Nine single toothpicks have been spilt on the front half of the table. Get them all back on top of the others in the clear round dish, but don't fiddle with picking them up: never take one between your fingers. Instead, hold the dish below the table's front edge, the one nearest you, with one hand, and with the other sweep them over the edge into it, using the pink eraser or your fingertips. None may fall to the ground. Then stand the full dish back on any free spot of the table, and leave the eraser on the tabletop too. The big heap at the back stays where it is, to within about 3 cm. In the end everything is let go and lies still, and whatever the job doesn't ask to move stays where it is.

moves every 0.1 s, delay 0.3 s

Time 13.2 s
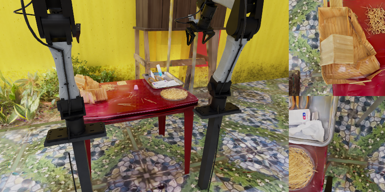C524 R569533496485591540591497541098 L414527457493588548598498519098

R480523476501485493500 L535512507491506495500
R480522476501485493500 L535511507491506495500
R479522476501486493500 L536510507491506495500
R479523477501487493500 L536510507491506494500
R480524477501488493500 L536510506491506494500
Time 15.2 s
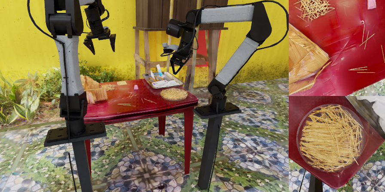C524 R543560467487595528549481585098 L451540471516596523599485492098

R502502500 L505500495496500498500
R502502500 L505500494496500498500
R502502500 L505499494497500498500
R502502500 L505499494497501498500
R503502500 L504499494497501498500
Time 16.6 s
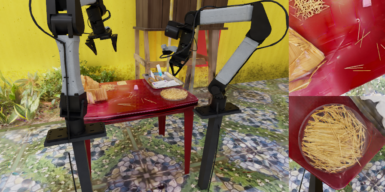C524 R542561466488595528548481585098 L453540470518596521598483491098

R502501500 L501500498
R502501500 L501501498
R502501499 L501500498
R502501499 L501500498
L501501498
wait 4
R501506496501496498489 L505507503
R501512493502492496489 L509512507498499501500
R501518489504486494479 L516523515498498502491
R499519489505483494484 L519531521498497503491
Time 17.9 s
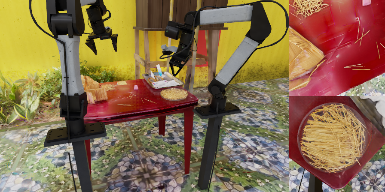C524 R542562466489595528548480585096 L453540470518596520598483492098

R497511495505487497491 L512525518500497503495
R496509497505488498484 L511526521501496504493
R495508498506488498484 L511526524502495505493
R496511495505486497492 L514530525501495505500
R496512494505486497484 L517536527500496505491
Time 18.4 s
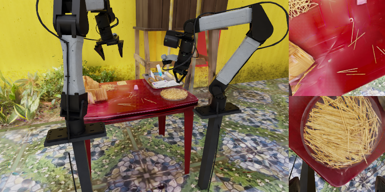C524 R544570461495596528533475591069 L461548474518597515598483492088

R496512495505486497485 L516537527500495506492
R496512494505486497492 L515535528501495506500
R496512494505486497484 L516534528501495506492
R495513494505485497484 L516531530502495506492
R495513494505486496491 L517528531503495505495
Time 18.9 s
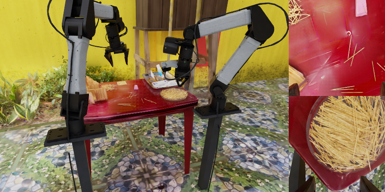C524 R544576458497595531517470594043 L469560481514598513599487495075

R495514496505486496487 L517527531504495505492
R496514496505487496487 L517529530503495506492
R496515497504488497493 L517529530503495506495
R496514498503491498500 L515527528502495506493
R495512500502494500500 L511523523502495505494
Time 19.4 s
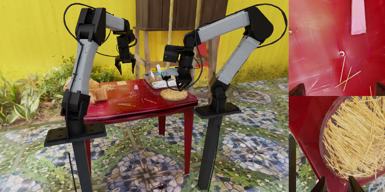C524 R544582454498594535499465594018 L477574490509599511600491499062

R495510501502496501500 L507518519502496505500
R494508500502497501500 L504514515502496505500
R494506500 L501510511502497504500
R495506500 L500509508501498504500
R496506501 L499509507500498504500
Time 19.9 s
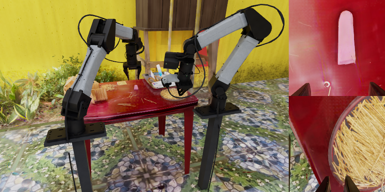C524 R545588453498593537491463592015 L485584498505599511600495503054

R497506501 L500509508500498504500
R497506501 L499510505500499505500
R497506501 L498511503499499505500
R497506501 L498510503499499505500
R496505501 L498508504500499505500
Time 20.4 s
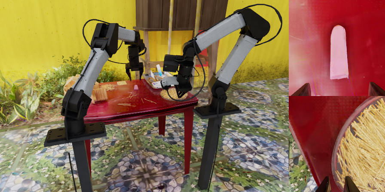C524 R544591453497593538490462592015 L487587502504599513600495505054

R497503501 L496507502500499505500
R497501501 L495505500499499505500
R497500501 L494503500500499504500
R498500500 L494503500500499504500
L493504499499499504500
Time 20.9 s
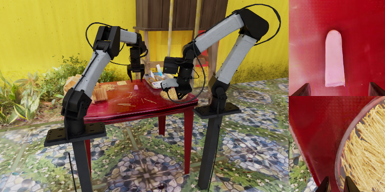C524 R544593453497593538490462592015 L489589503503599512600496505054

L493504500499499504500
L493504500500499504500
L493504500500499504500
L493504500500499504500
L493504500500499504500
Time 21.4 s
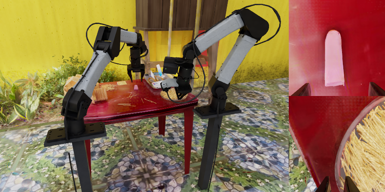C524 R544593453497593538490462592015 L489589503503599512600496505054

L493504500500499504500
L493504500500500504500
L493504500500500504500
L494504500500500503500
L495504499499500503500
L495504499
L495504499
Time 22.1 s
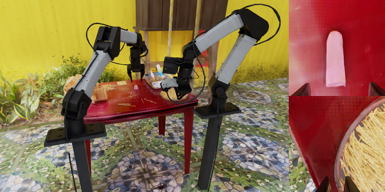C524 R543593453496592538489462592015 L489589503502599512600497506054

L495504499
L495504499
L496504499
L496504500
L496504500
L497504500
L497502500
L497501500
L497501500
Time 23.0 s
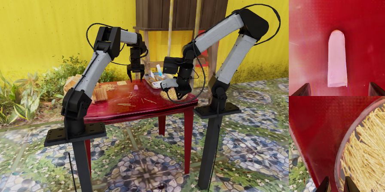C524 R543593453496592538489462592015 L488590503501599512600498506054

L497501500
R500503500 L497508503500500502489
R500506500 L498513504499500502489
R500507500 L498515505499500502494
R498506501 L499515506499499501494
R497505501 L498511506500499501494
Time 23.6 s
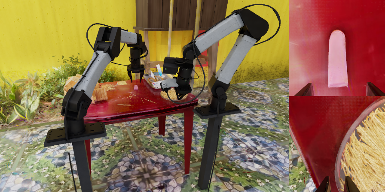C524 R543593453496592538489462592015 L488590503501599511600498506049

R497505501 L499508507
R498505500 L499507506
R499507500 L500508506
R499510499 L500510506
R500511499 L499511505
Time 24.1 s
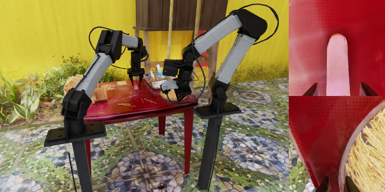C524 R543595453497592539489461591015 L488596503499600508600500506038

R499507498 L498511503
R500505498 L497510501
R500505498 L497509501
R500505498 L497508501
R500505498 L497507501
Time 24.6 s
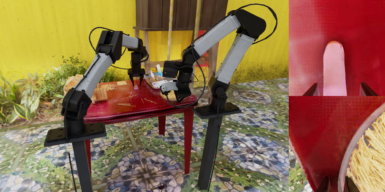C524 R543597454497592540488460591015 L489597504500599510600499506038

R500505498 L497507501
R500505498 L497507501
R500505498 L497507500
R500505498 L497507500
R500505498 L497507501
R500505498 L497506501
R500505498 L497506501
R500505498 L497506501
R500505498 L497506501
R500505498 L497506501
R500505498 L497506501
R500505498 L497506501
R500505498 L497506501
R500505498 L497506501
R500505498 L498506500
R500505498 L498505500
R500505498 L499503500
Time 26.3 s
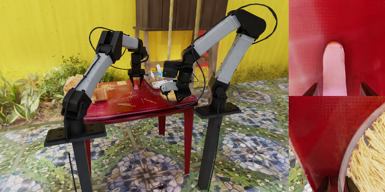C524 R543597454497592540488460591015 L489597504500599510600499506038

R500505498
R500505498
R500505498
R500505499498501501494 L499501500500500500489
R500504500498501501494 L499501500500500500489
R500503501497501500495 L499500500500500500481
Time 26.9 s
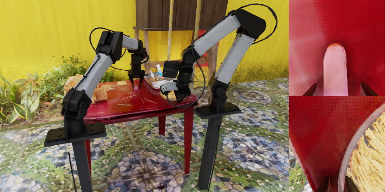C524 R543597454497592540488460591015 L488598504500599510600500506038

R500502501 L499499501500500500487
R500502500497500500493 L500499501500500500492
R499502498497500501495 L500499501500500500493
R500502498 L500498501500500500493
R500502498
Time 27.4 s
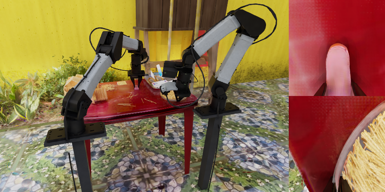C524 R543597455496592540488460591004 L488599504499600510600500506022

R500502498
R500502498 L497488496
R500502498 L495478491
R499492494 L495471484500502500490
R499483491 L495463478500504500490
R496474486 L499463479501512499490
R493466483 L504464484503519498490
R489470475500500501498 L509472486504524498490
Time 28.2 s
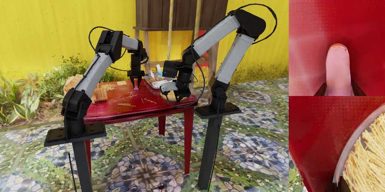C524 R543597455496592539488461591003 L487599502498600508600501506022

R488477467500499500498 L514478487504527498490
R493485472 L514481491504522497490
R492491472501502499498 L514480494505521496490
R489493470501502500498 L513479495505520496490
R484494463501499501498 L513478494505520496490
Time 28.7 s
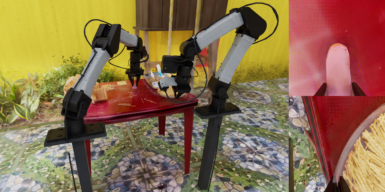C524 R539589445492593537482463591003 L487594495498600506599503486022

R482493460501499503498 L515478494505521495490
R483493459501500503498 L516478493505521495490
R484493459501500502498 L515479493505521495490
R486493459500500502498 L516479493505521495490
R488492459500499502498 L516479492504521495490
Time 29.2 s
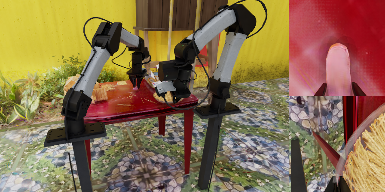C524 R534589430492593537475463589003 L489595492498600506594504465022

R490492458500499501498 L516479492504521495490
R492493457501499501498 L516479492504521495490
R493495457501498501498 L516479491504521495490
R496496459502498500498 L516479491504521494490
R497509470 L518480490504523494490
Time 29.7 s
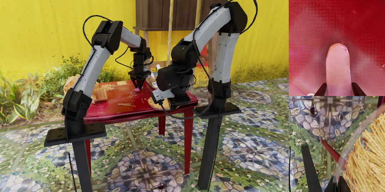C524 R528589412488593535470463588003 L492595488499600506583504445022

R498523479 L518480489504526494490
R500522490501502500498 L517480492504521494490
R499528494 L517480491504522494490
R499532497 L517480491504522494490
R498529497 L515480492503519494490
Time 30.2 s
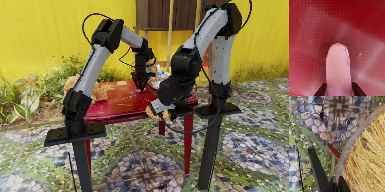C524 R526593399488593536465462586003 L495596484501600506567504426022

R497534497 L517479491503521494490
R495536496499501503498 L518480489503523494490
R496529498500501503498 L516480490503520494490
R494521508500501503498 L517480488503522494490
R489511516499501503498 L518480488503524494490
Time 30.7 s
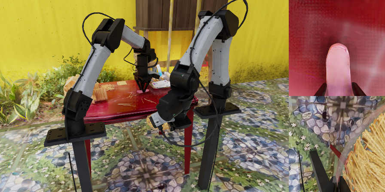C524 R527606399488593536465462586003 L498596481502600505549503413022

R487505525500501503498 L519481486503527494490
R485501530 L520482485503529494490
R488496519501498503498 L517482489502522494490
R486493516500497504498 L515485492502518493490
R486491515501497504498 L513488493502515493490
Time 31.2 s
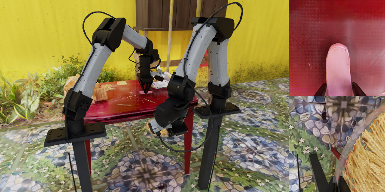C524 R526615405490593536467463587003 L502596477503600504525503403022

R487492518501497504498 L512490493502514493490
R489492514502498503498 L512492494502510494490
R492493507502498503498 L512491497502507493490
R492492502503498503498 L512493497502505493490
R493492502503498504498 L511496497502505493490
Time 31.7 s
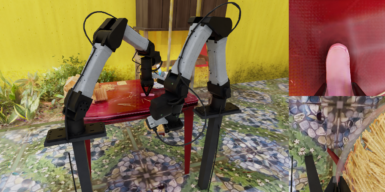C524 R524615412490594534467465588003 L504598474503600503507502400022

R493492502503499503498 L511496497501504494490
R493492502503499503498 L511499497501504494490
R494492502502499503498 L511501497500504494490
R494492502502499503498 L511504496500504494490
R494492502503499503498 L511504495500503495490
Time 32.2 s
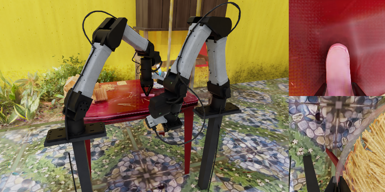C524 R523615413490594534467465587003 L504598474504600504505504400022

R494492501502499504498 L510503495500503495490
R494492502502499504498 L510503496499503495490
R494492502502500504498 L510503495499503495490
R494492502503500503498 L511503495499503495490
R494493502503500503498 L511503495499503495490
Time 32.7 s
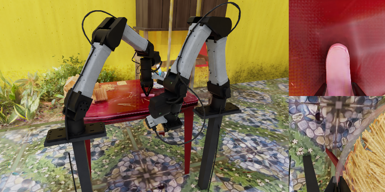C524 R523615413489594534466465587003 L504599474505600505504505400022

R494492502503500503498 L510503495499503495490
R494493502503499503498 L511503495499503495490
R494492502503500503498 L510503495499503495490
R494493502503500503498 L511503495499503495490
R494493502503500503498 L510503495499503495490
R494493502503500503498 L510503495499503495490
R494492502503499503498 L510503495499503495490
R494492502503499503498 L511503495499503495490
R495493502502500503498 L511503495499503495490
R495493501502500503498 L511503495499503495490
R495493501 L511502495499503495490
R496493501 L511503495499503495490
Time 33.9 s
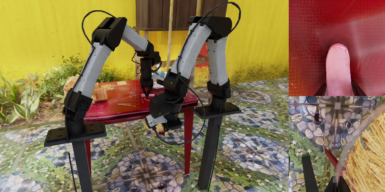C524 R523615413489593534466464587003 L504599474505600505504505400022

R496493501 L510503495499503495490
R496493501 L511502495499503495490
R496493500 L511502495499503495490
R496493500 L511502495499503495490
R496494500 L511502495499503495490
R497495500 L511502495499503495490
R497496500 L511502495499503495490
R498496500 L511503486499503495504
R497496500 L511503477499503495500
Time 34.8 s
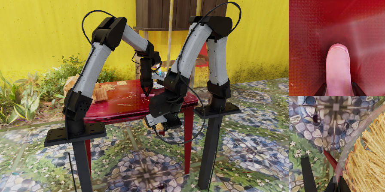C524 R522614413487593535467463587003 L504599474505600505504505400022

R498496500 L511502467499503496500
R498496500 L511501458497504496500
R498496500 L510500450494504497500
R498496500 L506500446492503497500
R498496500 L503500447492502497500
R498496500 L501501447492501497500
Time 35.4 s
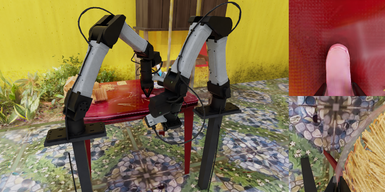C524 R522614413487593535467463587003 L505599471507599512503512401022

R498497500 L502501448492498498500
R499498500 L502503449491496498500
R499498499 L503502449491490498500
R499498499 L503502448491486498500
R499498499 L505502446491485498500
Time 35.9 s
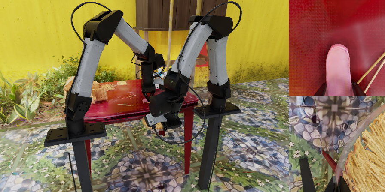C524 R522614414486592536467462586003 L507599458508599513503512401022

R498498499 L505501448491487498500
R498499499 L503500457491490498500
R498499499 L502502461491493498500
R498499499 L502502464491496499500
R498499499 L502504464491498499500
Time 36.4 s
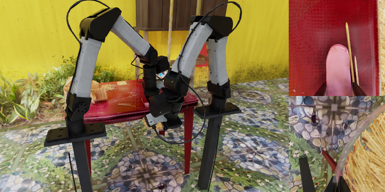C524 R522614414487592536467462586003 L509599446508599515517513402022

R498499499 L501504466490500499500
L500503466490500498500
L501504465489501498500
L501504464489501498500
L501504465489502499500
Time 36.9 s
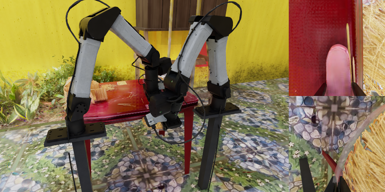C524 R522613413486592536467462586003 L510599442507598517523515404022

L501504465489502499500
L500504467489502499500
L499504470489503499500
L498504473489503499500
L497503474489503499500
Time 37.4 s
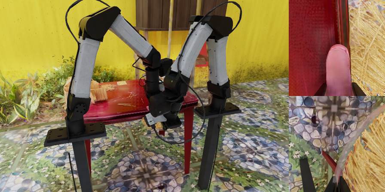C524 R522613413486592536467462586003 L511599438507598517524514404022

L497503474489503499500
L500500500500500500500
hold
hold
L501500498
L501500498
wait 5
L501489497
L501478496
R492500498 L492471501
R484500495 L484465508499500498500
R477501493 L472470516499501497500
R476505494 L465476522498501497500
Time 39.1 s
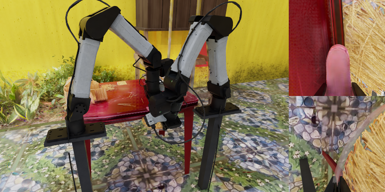C524 R521613413486592536467462586003 L511599437505599515524514404022

R479507498502499496498 L462485522498503497500
R479507499502499496498 L460493518497505498500
R479506498502499496498 L461494517497506498500
R479506498502498496498 L463492519497506497500
R478507498502498496498 L465490520498506496500
